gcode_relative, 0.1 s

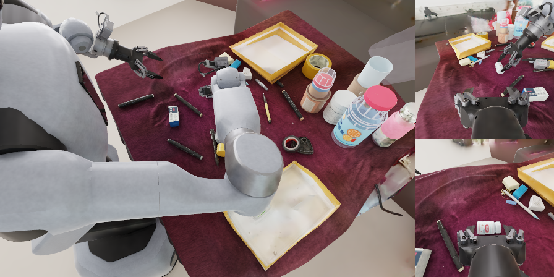R 476 212 28, 13 61 -78, 98 -20 0, 79. L 306 324 108, 79 -23 -57, -28 -96 -2, 90. Camera 204 -408 801, 19 47 -86, 93 -37 0

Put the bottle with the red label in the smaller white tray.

T1 G91 G1 X0.1 Y-0.7 Z0.1 A0.0 B0.0 C0.0 S71.0
